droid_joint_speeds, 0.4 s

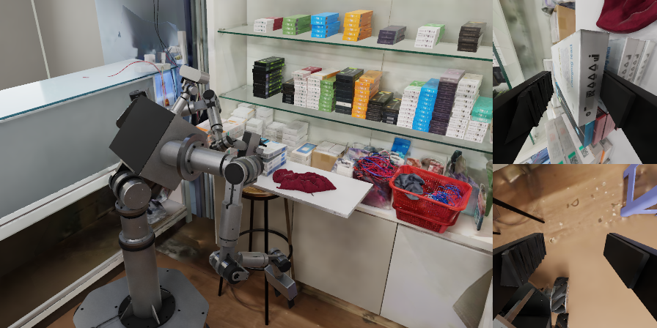R joints 119 -89 -60 -79 12 52 -10, 491 -394 -365, 26 3 -97, 2 -100 -2, 72. L joints -57 99 33 -85 -65 102 -48, 693 34 120, 83 28 -49, -46 -15 -87, 55. Base. Camera -417 -1339 928, 53 72 -44, 80 -60 0

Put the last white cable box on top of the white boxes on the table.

[0.00, 0.00, 0.00, 0.00, 0.00, 0.00, 0.00, 0.01, 0.01, 0.11, -0.05, 0.00, -0.05, 0.09, -0.06, 0.25, 0.000, 0.000, 0.000]
